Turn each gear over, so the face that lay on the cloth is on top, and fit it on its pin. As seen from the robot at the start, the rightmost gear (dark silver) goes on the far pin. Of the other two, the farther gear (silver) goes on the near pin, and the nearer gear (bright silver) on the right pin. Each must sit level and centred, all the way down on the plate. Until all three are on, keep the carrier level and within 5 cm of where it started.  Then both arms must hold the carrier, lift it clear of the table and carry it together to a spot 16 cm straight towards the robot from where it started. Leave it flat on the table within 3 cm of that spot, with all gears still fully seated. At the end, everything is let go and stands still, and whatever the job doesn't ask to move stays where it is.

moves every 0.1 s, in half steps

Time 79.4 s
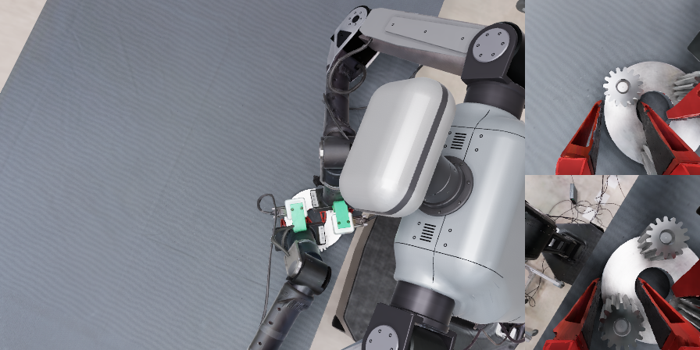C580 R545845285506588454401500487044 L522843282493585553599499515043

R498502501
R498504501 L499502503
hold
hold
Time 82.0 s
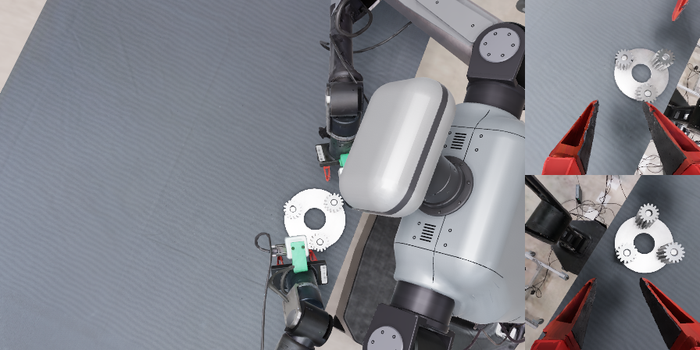C580 R547826307507588453401500485055 L521824261494583555599499513055

R505482543 L484488450
R502490521 L490494476
R503494503 L495498493
R504492500
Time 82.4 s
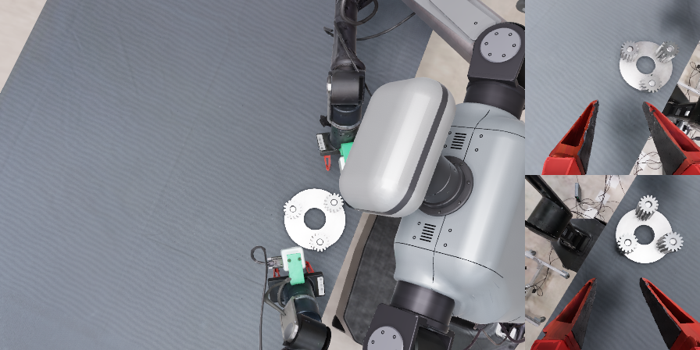C580 R547825311506588454401500486055 L519823256492584554599500514055

R503494501
R503494501
R501496502
hold
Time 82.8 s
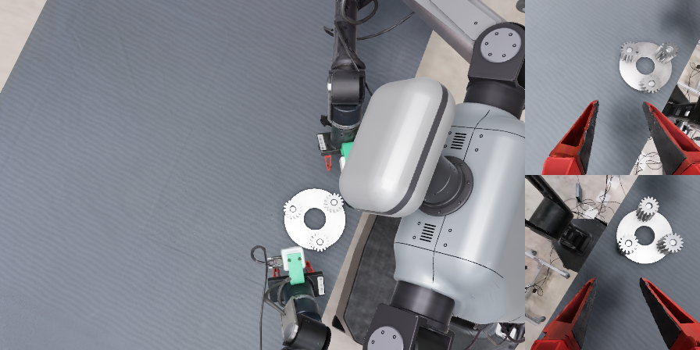C580 R548824311507588454401500486055 L519823257493584554599500514055

hold
hold
hold
hold
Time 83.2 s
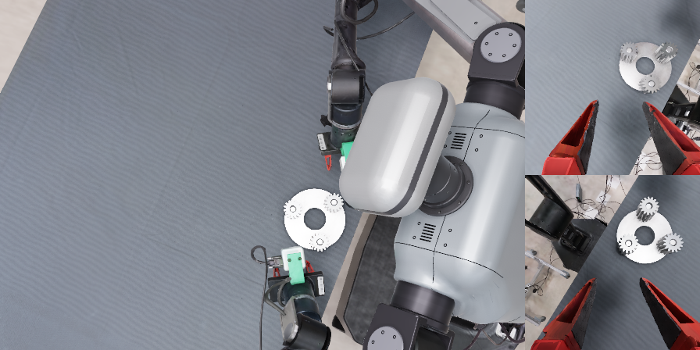C580 R548824311507588454401500486055 L519823257493584554599500514055

hold
hold
hold
hold
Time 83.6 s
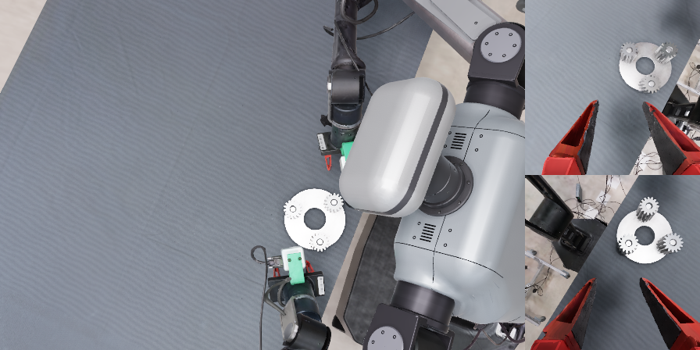C580 R548824311507588454401500486055 L519823257493584554599500514055

hold
hold
hold
hold
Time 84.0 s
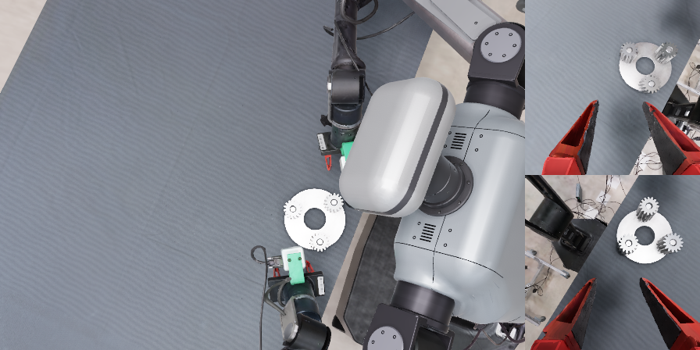C580 R548824311507588454401500486055 L519823257493584554599500514055

done
